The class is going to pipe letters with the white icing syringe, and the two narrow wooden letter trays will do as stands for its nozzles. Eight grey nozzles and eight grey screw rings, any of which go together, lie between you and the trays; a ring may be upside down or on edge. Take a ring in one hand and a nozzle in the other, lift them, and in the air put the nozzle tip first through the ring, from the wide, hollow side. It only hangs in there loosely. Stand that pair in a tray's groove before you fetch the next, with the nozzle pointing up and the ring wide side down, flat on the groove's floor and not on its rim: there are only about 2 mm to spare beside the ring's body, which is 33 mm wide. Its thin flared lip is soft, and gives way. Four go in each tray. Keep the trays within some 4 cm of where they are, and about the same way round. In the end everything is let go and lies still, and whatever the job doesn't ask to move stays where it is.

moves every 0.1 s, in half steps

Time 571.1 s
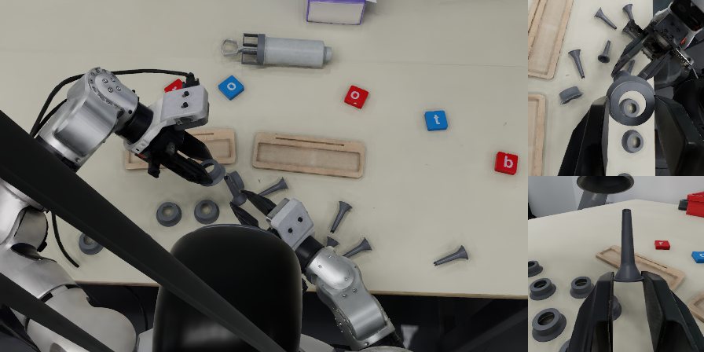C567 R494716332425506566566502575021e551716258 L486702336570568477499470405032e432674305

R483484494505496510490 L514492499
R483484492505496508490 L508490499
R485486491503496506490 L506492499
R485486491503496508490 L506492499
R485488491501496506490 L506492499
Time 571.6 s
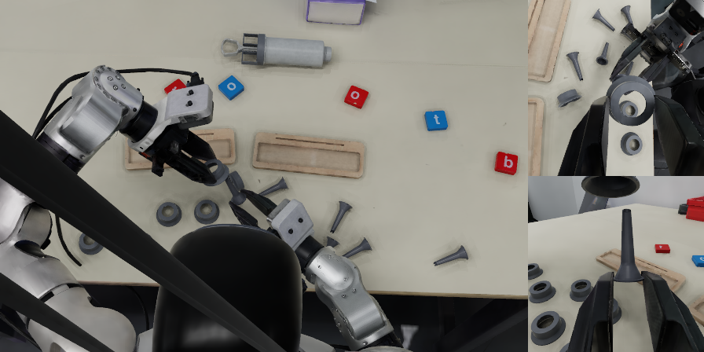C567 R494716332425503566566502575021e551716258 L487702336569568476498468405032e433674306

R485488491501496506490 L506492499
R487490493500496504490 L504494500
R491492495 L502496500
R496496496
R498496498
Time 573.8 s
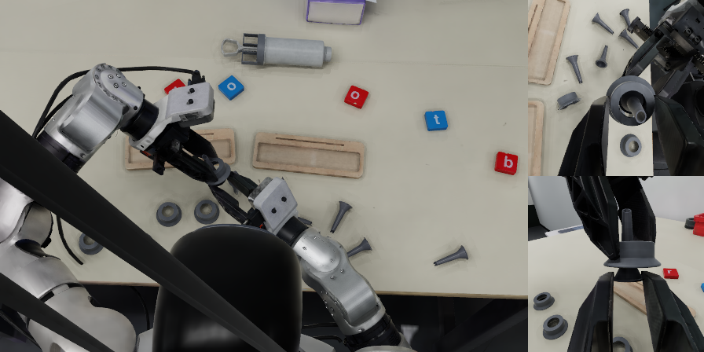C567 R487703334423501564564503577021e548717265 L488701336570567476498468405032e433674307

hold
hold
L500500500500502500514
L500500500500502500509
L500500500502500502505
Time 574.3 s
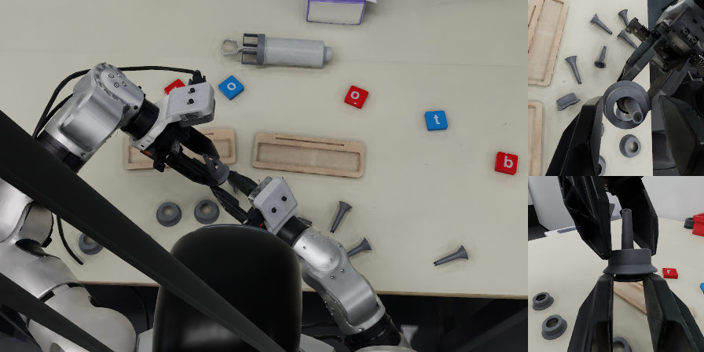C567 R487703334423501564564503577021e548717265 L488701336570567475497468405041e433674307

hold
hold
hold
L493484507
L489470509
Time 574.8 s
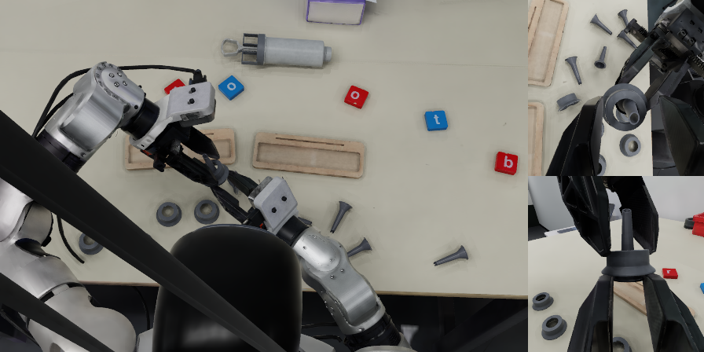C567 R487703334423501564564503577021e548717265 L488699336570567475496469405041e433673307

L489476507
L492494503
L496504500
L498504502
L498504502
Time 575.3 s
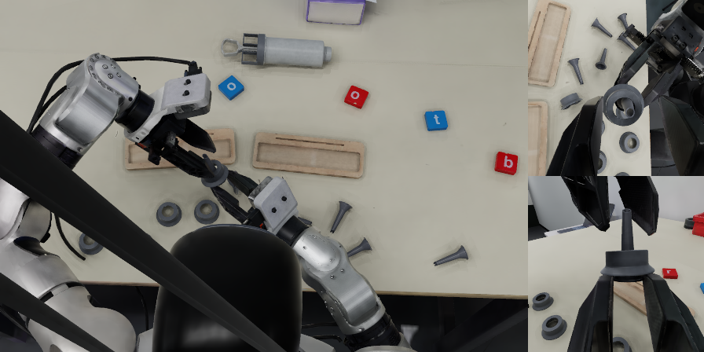C567 R487703334423501564564503577021e548717265 L487696337570567475496469405041e433671307

L498504500
hold
hold
L498502500500500500460
L500502500500500500460
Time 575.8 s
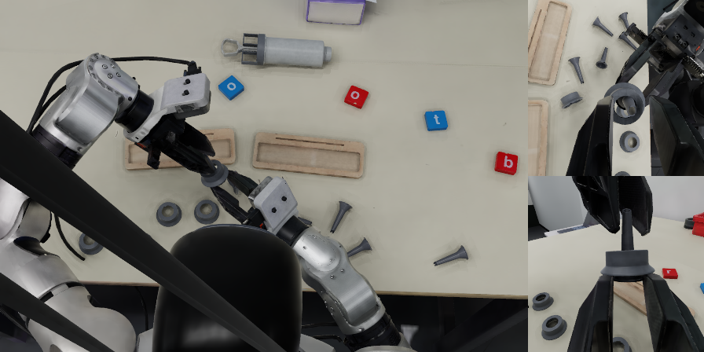C567 R487703334423501564564503577021e548717265 L487697337570567476497469405016e433671307

L500500500500500500475
L500500500500500500495
hold
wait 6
R502500500500500500530
R500500500500500500530
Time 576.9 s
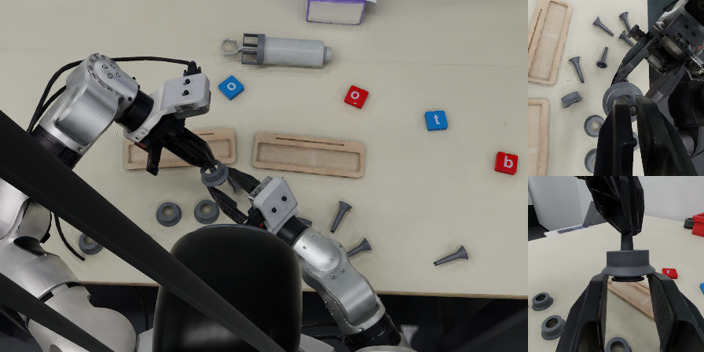C567 R487703334423501564564503577037e548717265 L487697337570568476497469405006e433671307

R500500500500500500521
hold
hold
hold
hold
R520504482 L494504517502500504496
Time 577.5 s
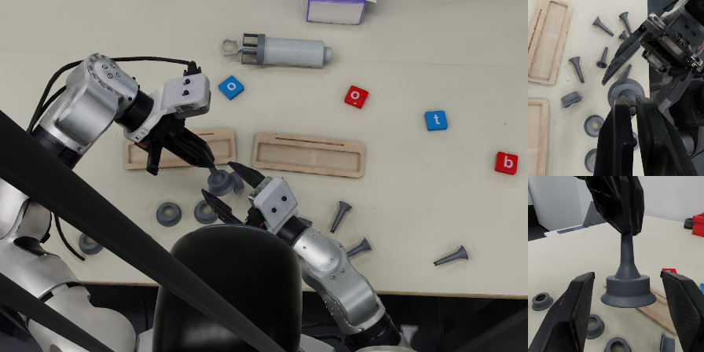C567 R487703334423501564564503577050e548717265 L487697337570568476497469405006e433671307

R541510462 L489506535507500505496
R534518457497494492500 L484516562511500513496
R515518464496488484500 L481522574516500517496
R503524474492488481500 L479526572516498519496e540480522
R492536477488488479500 L479536570516498519496e542486522
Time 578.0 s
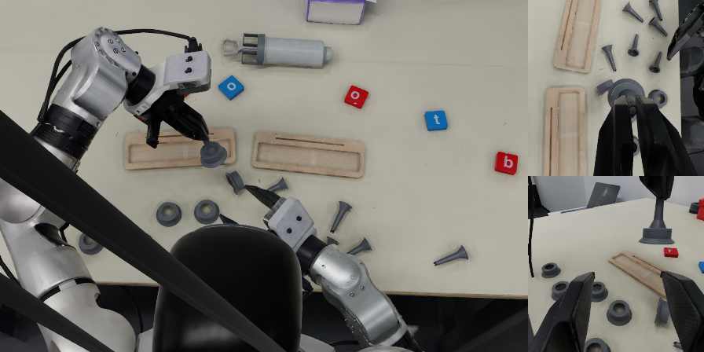C567 R493708327421510561561500579050e555714259 L485700349564575481499476403006e440670311

R480540480488488479500 L486546568516500519496
R474542478488486477500 L490552563514500517496
R472544481487486473500 L491558557518498520496
R472542483488488475500 L496560545518498518496
R476538484488490477500 L501556532516498519496
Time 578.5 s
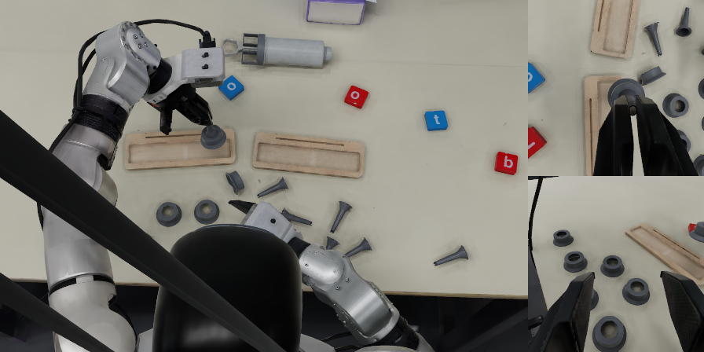C567 R487717324419530551552496585050e555714265 L485712361553584490501488401006e452672316

R483528488490492483500 L500540522511498513496
R487522489490494485500 L499534512509500513496
R487520491493494487500 L503532506509500511496
R487520491493494489500 L504532502509502511496
R489518493493496491500 L506524501507502509496
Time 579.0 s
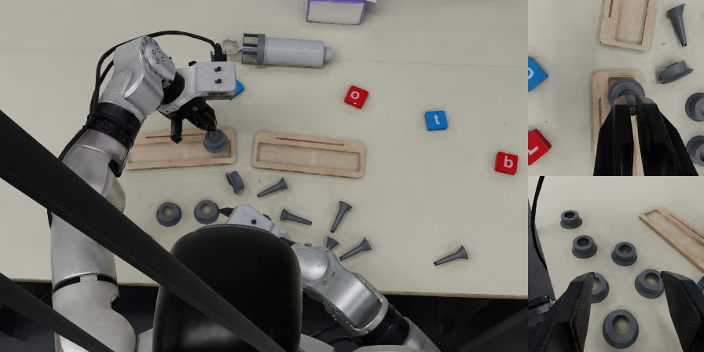C567 R484720322420539545547495588050e554714270 L486720363548588495502493400006e454675316

R493516495493498491500 L500518502507500509496
R495514494495498492500 L500518502505500508496
R495512494495496492500 L504518500505500508496
R493510495495496492500 L502516502505500508496e500494500
R494512497495496492500 L502516500505500508496
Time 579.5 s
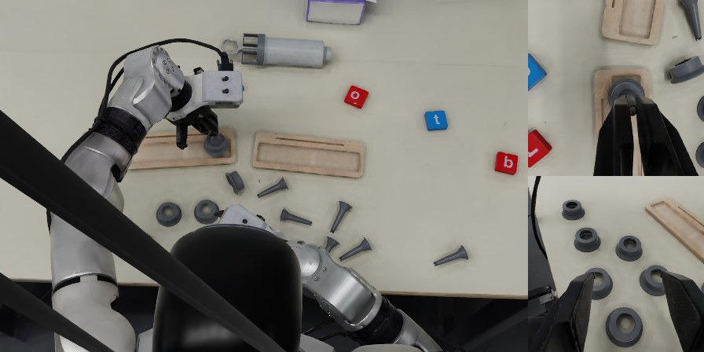C567 R482723322422545542545495589050e552714273 L486724363543591499502498400006e453676316

R496512496496498496500 L500508500
R500508498
hold
L500496502
L500496502
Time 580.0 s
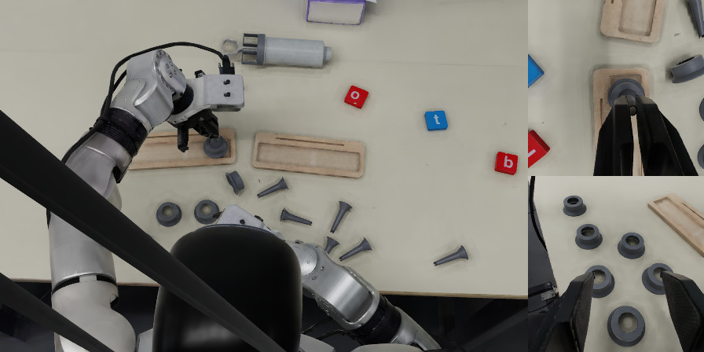C567 R482723321422547541545495589050e552714274 L486725363542591499502498400006e453676316

L500496502
hold
hold
hold
L500512502
L502522502
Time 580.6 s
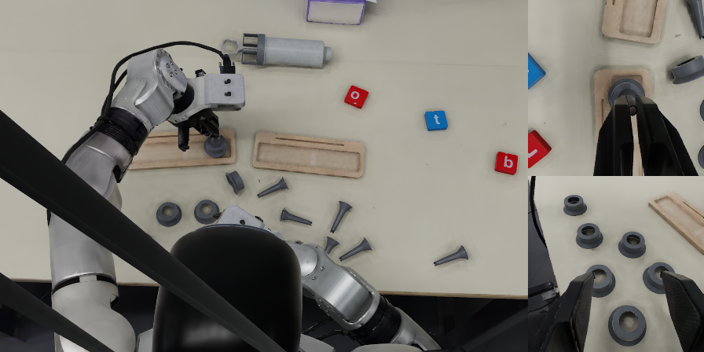C567 R482724321422547541545496589050e552714274 L487725363542591500502499400006e453676316

L502528502
L500528500
L500522500
L499516494
L499514488
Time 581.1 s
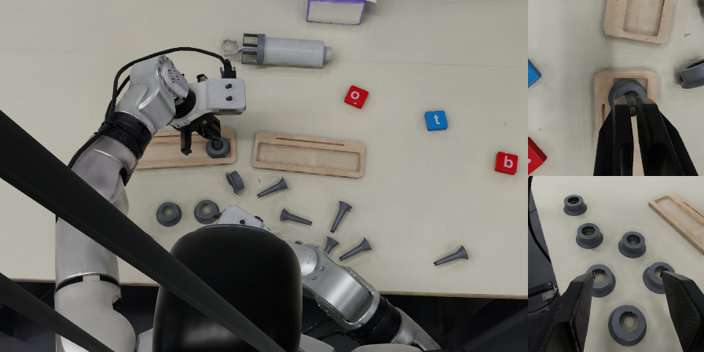C567 R482724321422547541545496589050e552714274 L487729364542591501503499400006e455678316

L500512482
L501512488
L501514494
L502512498
L502508498
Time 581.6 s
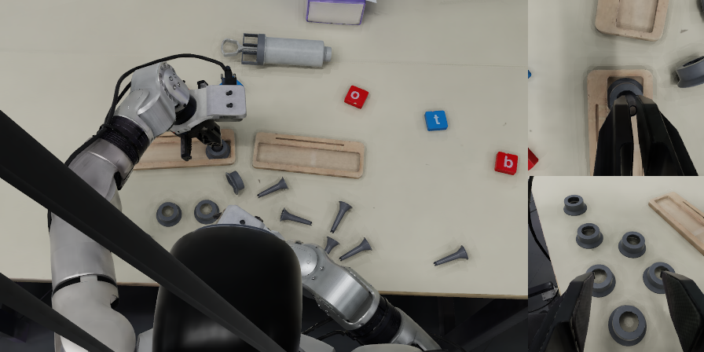C567 R482724321422547541545496589050e552714274 L487730362541591501503499400006e453678315

L502506498
L502506496
L502506496
L502506496
L500504498
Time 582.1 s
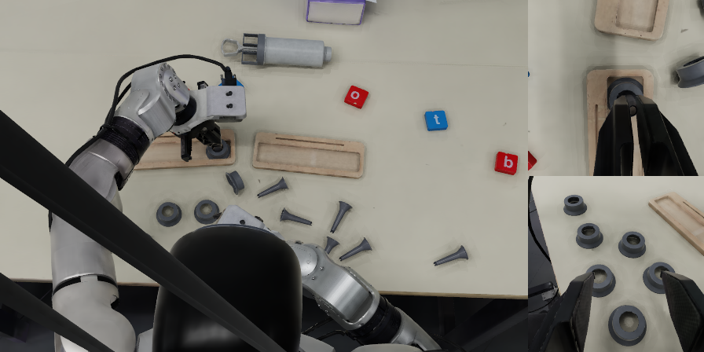C567 R482724321422547541545496589050e552714274 L487731362542591500503499400006e453679315

hold
hold
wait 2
R488510497497500486493 L500494500500500500529
R478522496493498473493 L500490500500500500529
R473528493490496463500 L508468497500498500520
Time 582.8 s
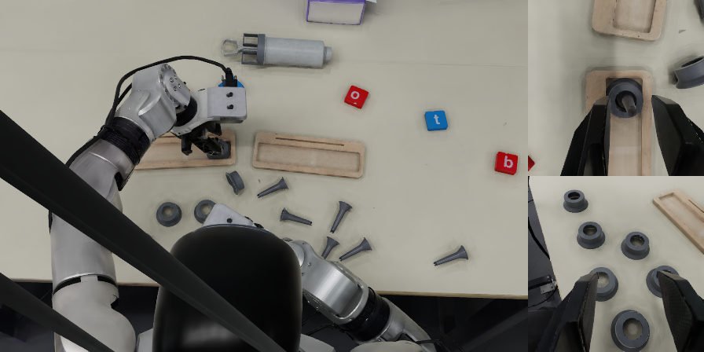C567 R479725321426554540543493590044e548714279 L487731362541591500502499400031e453678315

R477536490486494459500 L514446495
R483534492484492463500 L536444480500488498500
R489532493483488470500 L557456466500478498500
R495526494486488477500 L557470466498476498500
R493518495486488481500 L559490464498476500500
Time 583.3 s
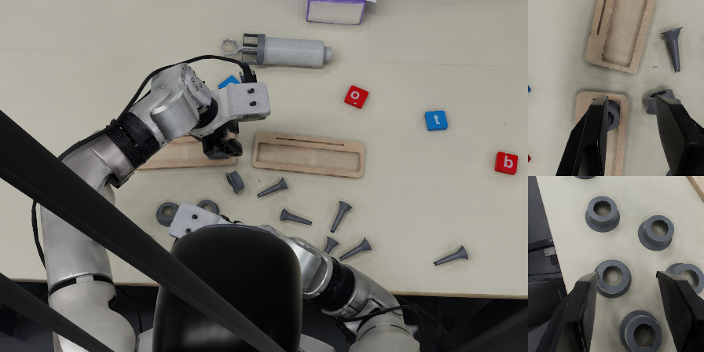C567 R475730320437572528534493594044e538710290 L496722357540591505513499401033e452674315

R491512495486488481500 L561506466500474500500
R492510497486488481500 L565514462500476498500
R496508496491492487500 L538510474498482498500
R498508496491492489500 L529512483500484498500
R496504498493492491500 L525516488500486500500
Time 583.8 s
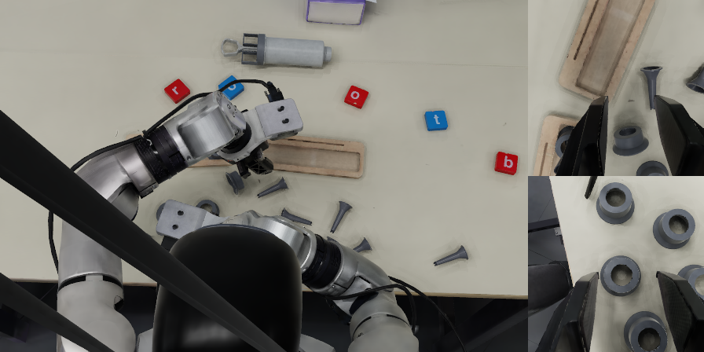C567 R473732319443580518527498596044e535706296 L505725352539591510527499404033e456678316

R496500500495494490500 L529520483500488498500
R496500498495494494500 L519514490500490498500
R498498498495496494500 L515512492500490498500
R498498504498498496500 L515508492500494500500
R498498504498498496500 L511508493500494500500
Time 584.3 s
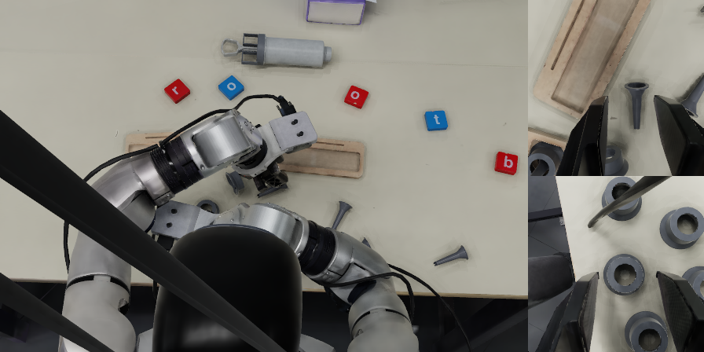C567 R473733318447584512523500597044e534702299 L510730348538592513534499406033e461683315

R498498504 L512508495500494500500
R496496504500496496500 L511508493
R496496504 L511508493500494498500
R496494504 L508504495
R496494504 L506500495
